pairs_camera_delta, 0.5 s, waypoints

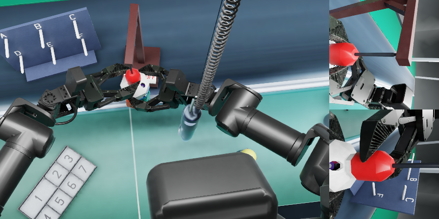R -105 -76 1129, -89 -19 41, 31 -91 26, 80. L -86 -93 1058, 82 -35 46, 49 84 -24, 40. Camera 1217, 0 -29 -96

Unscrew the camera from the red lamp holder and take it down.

R: position x=+1 y=-1 z=+1 rotation rx=-0.1 ry=+0.1 rz=-0.3 grip=-14 | L: position x=+0 y=+0 z=+1 rotation rx=+0.2 ry=-4.4 rz=-15.0 grip=-13
